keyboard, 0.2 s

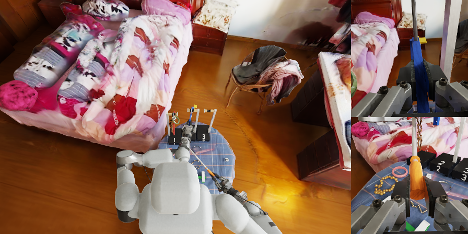R 217 1210 326, -62 25 75, 78 5 63, 18. L 89 1151 699, 21 17 96, 98 0 -21, 10. Camera 1442, -1 84 54, 100 1 0

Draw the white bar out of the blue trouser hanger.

R> x18 L> d1 f5 x10
